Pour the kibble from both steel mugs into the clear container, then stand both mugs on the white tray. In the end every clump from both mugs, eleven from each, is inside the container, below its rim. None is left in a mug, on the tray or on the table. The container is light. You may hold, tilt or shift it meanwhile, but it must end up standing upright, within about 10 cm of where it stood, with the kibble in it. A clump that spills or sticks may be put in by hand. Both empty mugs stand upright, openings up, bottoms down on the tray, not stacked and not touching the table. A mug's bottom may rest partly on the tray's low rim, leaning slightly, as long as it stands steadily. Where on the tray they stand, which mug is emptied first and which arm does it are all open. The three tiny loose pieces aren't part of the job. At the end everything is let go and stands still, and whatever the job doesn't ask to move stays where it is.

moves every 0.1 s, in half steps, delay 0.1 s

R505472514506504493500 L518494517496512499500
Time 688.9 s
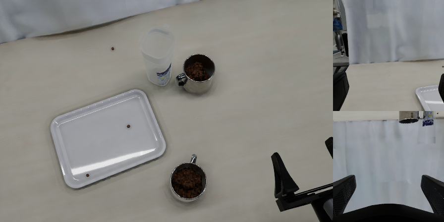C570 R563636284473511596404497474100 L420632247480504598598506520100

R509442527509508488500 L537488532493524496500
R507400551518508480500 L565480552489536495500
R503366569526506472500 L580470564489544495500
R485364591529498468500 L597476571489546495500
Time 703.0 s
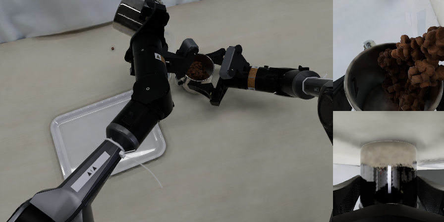C570 R521681346415540533464500407079 L490638355487532594461585466079

L503498495507500527490
L504504493506498531490
L506506493507498535490
L502510494505498528490
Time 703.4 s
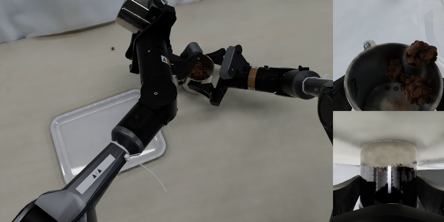C570 R521681346415540533464500407079 L492636354486526596450581471079

L497508495504498518490
L493508496501496511490
L493510496500494506490
L492506498499494504490
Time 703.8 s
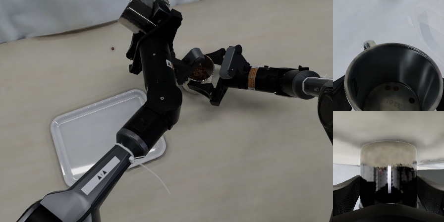C570 R521681346415540533464500407079 L493637354486524596444578473079

L493506496499494504490
L494506498
L496504499
hold
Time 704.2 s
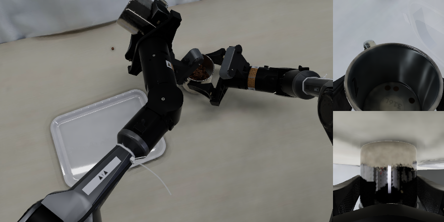C570 R521681346415540533464500407079 L492637354483524596444577471079

hold
hold
hold
hold
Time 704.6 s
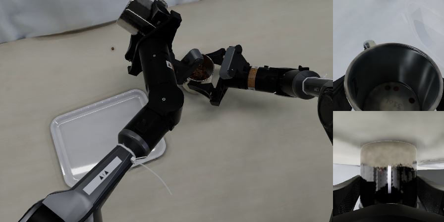C570 R521681346415540533464500407079 L492637354483523596443577471079

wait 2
L489498493493500486490
L480494489487500472490
L472494482481500460490
L470490480481500454490
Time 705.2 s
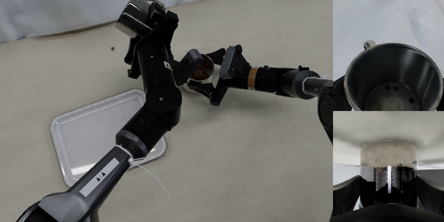C570 R521681346415540533464500407079 L490637351484531594452580465079

L468492479484500450490
L469498477484498450490
L470502474485498448490
L470504472486500449490
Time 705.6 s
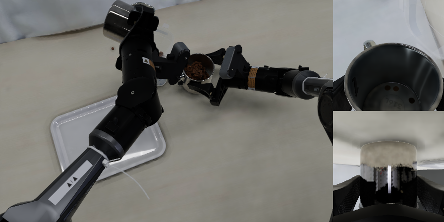C570 R521681346415540533464500407079 L484637347490543590474586456079

R513472497504500501490 L468504471489500447490
R524446494506500500490 L466506472489498447490
R538424497515502498490 L467508475490498450490
R547406504525504498490 L469508475494498453490
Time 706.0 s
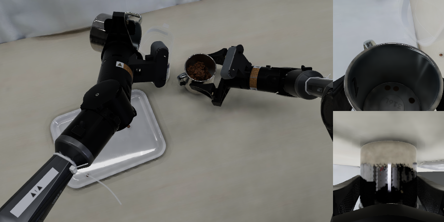C570 R524680346417544534463503407079 L478638342500551586497586449079

R537400508531504502490 L476506479496498460490
R528396520537508501490 L475512479495498457490
R521392530542512498490 L469518475494498451490
R511410528532510502490 L480512480497500462490
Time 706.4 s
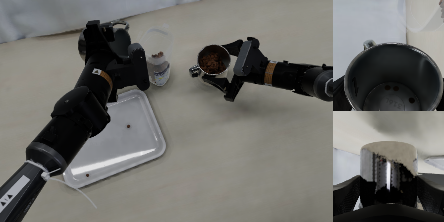C570 R530669348421543545459517411079 L473642338508554584516583446079

R503408536533514500490 L478516480498500460490
R495402542535516499490 L477520477497500458490
R495412536531514500490 L487516480497502464490
R480404536531512500490 L484518481496502466490
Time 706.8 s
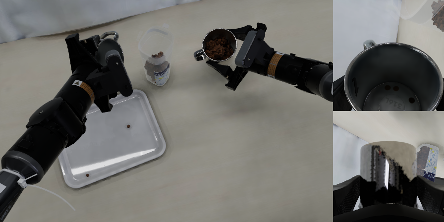C570 R533661355429540558452531418079 L468646335516554583532576444079

R471396538531512500490 L483520479497500464490
R469392541533512500490 L485520478496500462490
R454384542535508499490 L488524476496498460490
R443380537536502497490 L486524476496498460490
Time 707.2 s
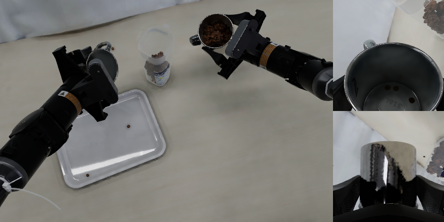C570 R529654361436538567448542426079 L465651331523554581544568441079

R436382533536498497490 L486524474496498460490
R427388525537490491490 L485528469495496455490
R423396517541482486490 L484532465492494450490
R429412510542478482490 L483536461491492446490
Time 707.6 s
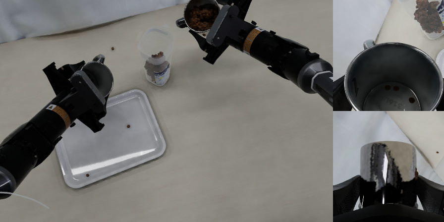C570 R519645366438534570454556431079 L461658326531553579557555440079

R434428506543476478490 L483536461492490444490
R442446501541476476490 L483538461492488444490
R444454500541478476490 L483542461491486446490
R446454500543480476490 L480542460491482446490
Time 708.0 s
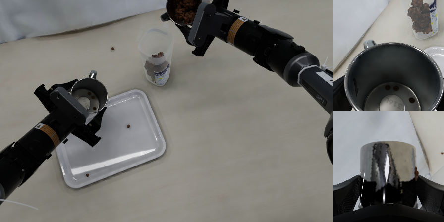C570 R511641367435533569472574438079 L458665319539549578573535441079

R446452500544484474490 L477540461491478448490
R459450500535488486490 L474538464492478452490
R473448499523492498490 L475532471494478459490
R484448500514494508490 L477526477496482466490
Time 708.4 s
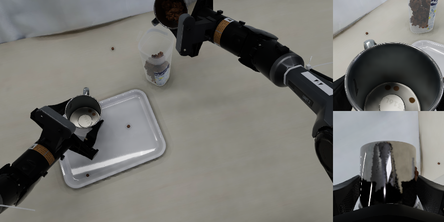C570 R505642366435533569488585448079 L454673313541545579585513448079

R489450501512496509490 L484516483501484473490
R488450499512496509490 L487512488501488480490
R488450499512496509490 L488510491502490484490
R488454499510494509490 L489510493503492488490
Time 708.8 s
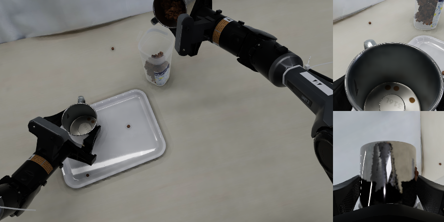C570 R505641367436532570487585449079 L453677311540543581588505454079

R490460497508494508490 L489510493503492488490
R491470496505496505490 L489510493503492490490
R497484495 L490510491503494490490
R499496498 L492508492502494492490
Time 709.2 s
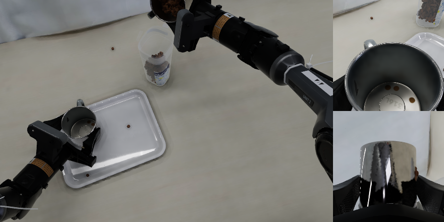C570 R504636367433527569485587452079 L452680310539542582590501456079

L491504494504496493490
L493504494502496494490
L493504494
L493502494
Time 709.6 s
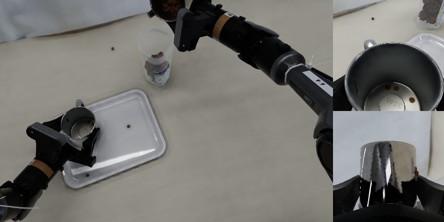C570 R504636367433527569485587452079 L452680310539541582590501457079

L494502492
L493504494
L495502495
L497502497
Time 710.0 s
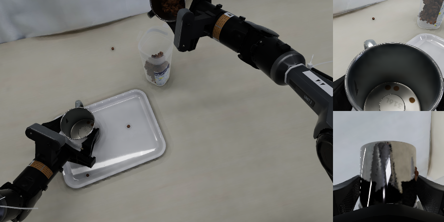C570 R504636367433527569485587452079 L451680310539540583590500457079

L497502497
hold
hold
hold
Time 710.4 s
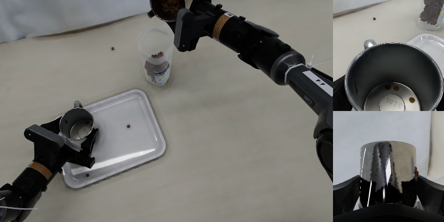C570 R504636367433527569485587452079 L451680310539540583591499458079

hold
R497502497512496493490 L500502500500500500522
R493502496525490484490 L500502500500500500522
R487504493535486476490 L500500500500500500517
R484512490538484475490
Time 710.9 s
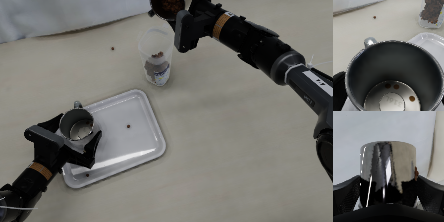C570 R503634367432524569493592461079 L451680310539540583591499458099

R483516487536484474490 L501472498
R483518487536486474490 L500446494502502499500
R487514486531488477490 L493424486
R489510487526490480490 L490418477501504496500
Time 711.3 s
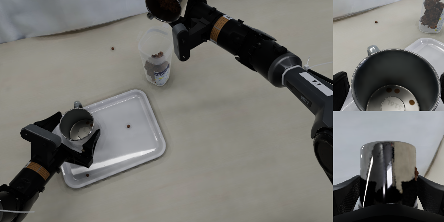C570 R501634365429520568509598481079 L450673309539538584591499459099

R492510490518492486490 L490430475
R492508490516494488490 L486436467
R492508490515494489490 L481436460
R494508490513494491490 L480440458
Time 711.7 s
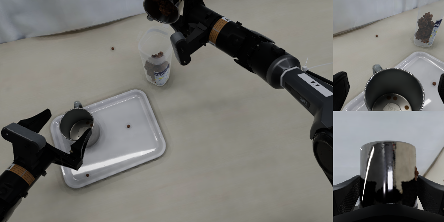C570 R500634364429519567518598492079 L447661305540537584590498457099

R494506490513494491490 L476446450
R494504490512496493490 L474450442
R494506490510496492490 L475456444
R494504490510496492490 L478466443497500503500
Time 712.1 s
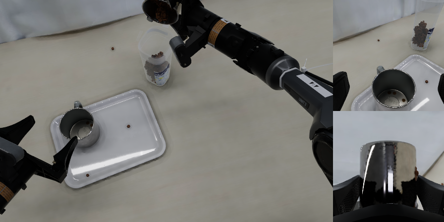C570 R499634363428518567523597499079 L443651296541536584590497457099

R496502491510496494490 L481476445497498505500
R496502491509496496490 L482484450497498505500
R498502491507498496490 L484488459497498505500
R498500491507498498490 L486490465497498505500
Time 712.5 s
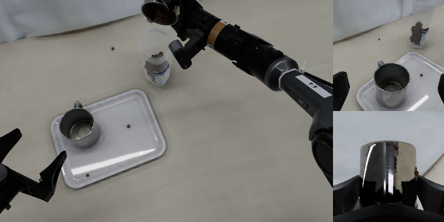C570 R499635363428518567527596504079 L440647288540537584591498458099

R498500493 L491494477
R496500491509498496490 L495498488
R495498488514496493490 L495502495
R495498486519496490490 L494502498
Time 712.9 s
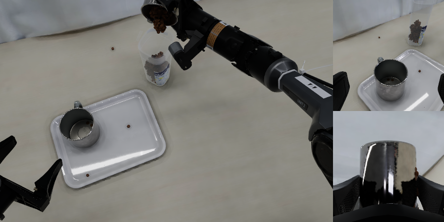C570 R498635362428517567529595507079 L440646285540538584591499458099

R495496486519496490490 L496502499
R495496486519496490490
R495496486520496493490
R496496484523496491490
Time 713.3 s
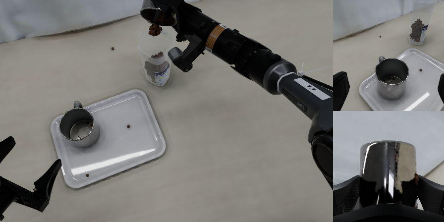C570 R497634361427515567535592518079 L439647285538539584591499459099

R496498484523496491490
R494500482525494490490
R494502482528494489490
R496504484520496493490
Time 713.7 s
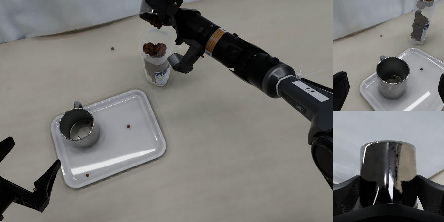C570 R497633359425509566539587532079 L439647285538539584591500459099

R499506489511498497490
R500510494
R501512496
R501514496
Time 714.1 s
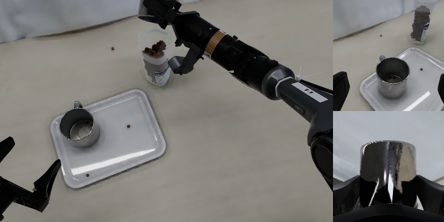C570 R496632358425506566540584537079 L439647285538539584591500459099

R501514496
R501512496
R501510498
R500506500
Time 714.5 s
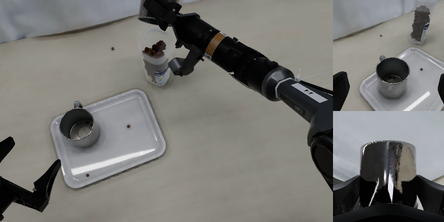C570 R496633358425507566540584537079 L439647285538539584591500459099

R500504500
R500504500
R500504500
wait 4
R489496480484500504490
R477488461470500511490
R468482448458502518490
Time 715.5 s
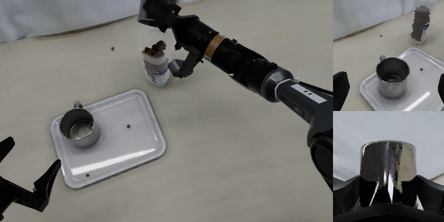C570 R495634355424510565538587532079 L439647285538539584591500459099

R467476446457502522490
R468480448457502524490
R469484451455504523490
R471490453455504523490
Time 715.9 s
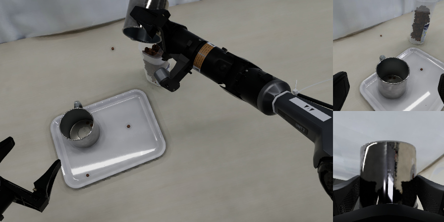C570 R488631346423515562527596511079 L439647285538539584591500459099

R471492453455504523490
R473496452455502523490
R475500452455502523490
R480506451455502523490
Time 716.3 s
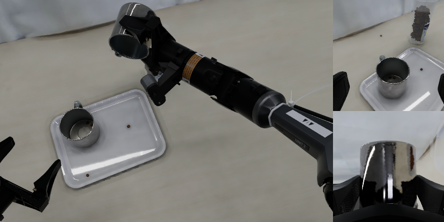C570 R482631338421519558514598487079 L439647285538539584591500459099

R480510449455502521490
R484518450455504521490
R485522453453504521490
R489528454454504519490
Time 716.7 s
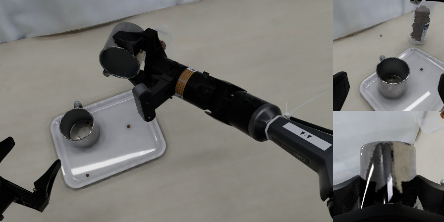C570 R478634329419524554503593463079 L439647285538539584591500459099

R491530454454504519490
R493536455454504517490
R493538455454504517490
R493540457454504519490
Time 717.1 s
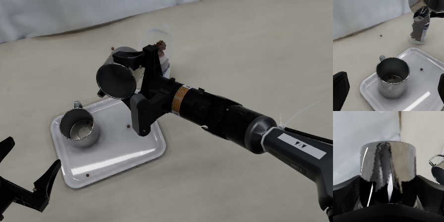C570 R477642321418530549494581441079 L439647285538539584591500459099

R493540457454504519490
R492546459452504518490
R492554459452504517490
R492560461451504514490
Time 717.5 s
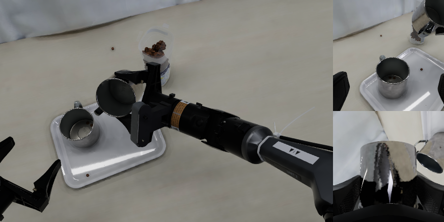C570 R476649314416534543486562423079 L439647285538539584591500459099

R492562461453506515490
R489564462451506514490
R489564462453506515490
R491566464451506514490
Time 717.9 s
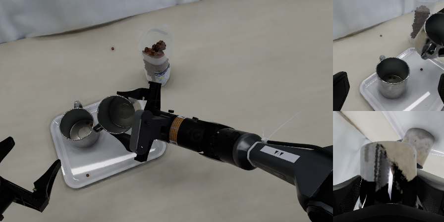C570 R474660307415538536479539410079 L439647285538539584591500459099

R491568464451506514490
R494544476466504510490
R495540478473504507490
R494538482476502506490
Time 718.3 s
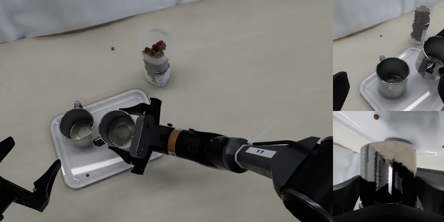C570 R474669303414540531475519405079 L439647285538539584591500459099

R494542482475502508490
R496538482478502507490
R498532485484502504490
R499526489489502503490
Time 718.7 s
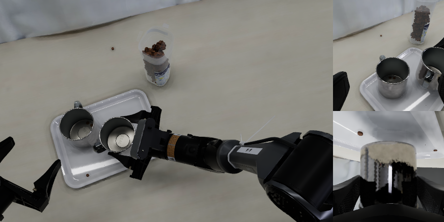C570 R473675300413541528473507404079 L439647285538539584591500459099

R500522494491502502490
R499520496493502502490
R499518496494500500490
R500518494494500500490
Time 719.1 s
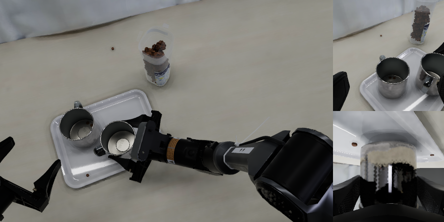C570 R473679299413541527471504404079 L439647285538539584591500459099

R500516494494500500490
R499510496
R499506498
hold
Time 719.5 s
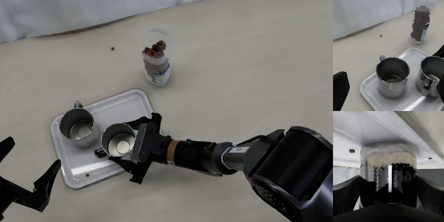C570 R473680299413541527471502404079 L439647285538539584591500459099

hold
hold
hold
hold
R501502498498500499522
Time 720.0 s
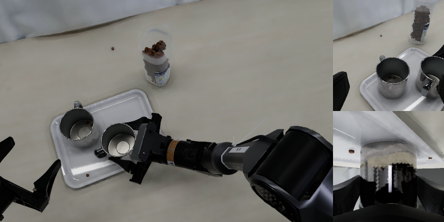C570 R473680299413541527471501404079 L439647285538539584591500459099

R500502500500500500522
R500502500500500500517
hold
hold
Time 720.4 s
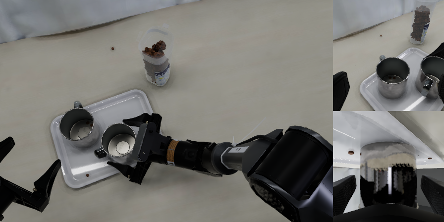C570 R473681299413541527471500404099 L439647285538539584591500459099

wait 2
R505470497
R509440496500498500500
R527406493
R543392486
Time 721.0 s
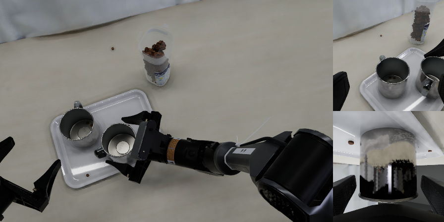C570 R473672298412539526472501404099 L439647285538539584591500459099

R571400481
R589410476498502493500
R569450481498504493500
R540482490500504494500
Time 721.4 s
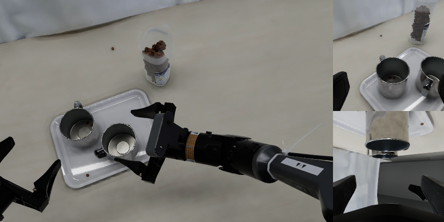C570 R483655295411539525473500404099 L439647285538539584591500459099

R519502499
R514506504
R511504505
R511504505
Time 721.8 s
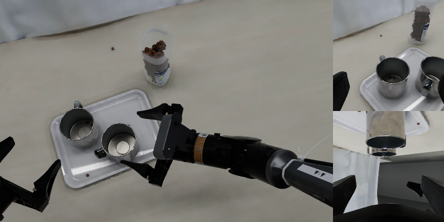C570 R484655294412540526472500404099 L439647285538539584591500459099

R509504504
R506502502
hold
hold
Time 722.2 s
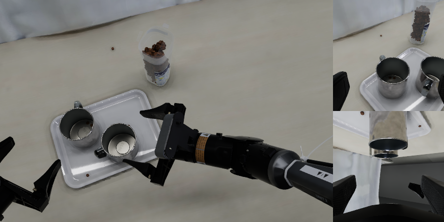C570 R485655295413541527471501404099 L439647285538539584591500459099

hold
hold
hold
hold
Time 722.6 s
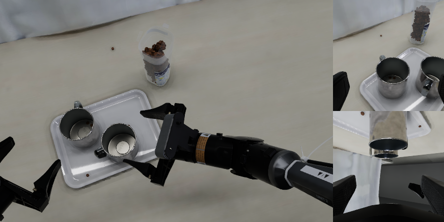C570 R485655295413541527471501404099 L439647285538539584591500459099

hold
hold
hold
hold
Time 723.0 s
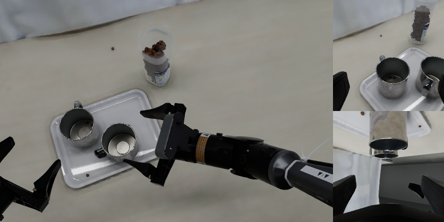C570 R485655295413541527471501404099 L439647285538539584591500459099

hold
hold
hold
hold
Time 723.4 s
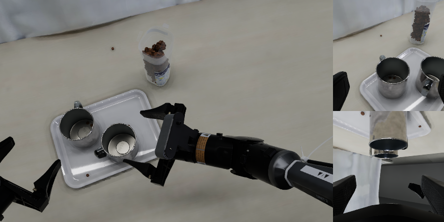C570 R485655295413541527471501404099 L439647285538539584591500459099

done
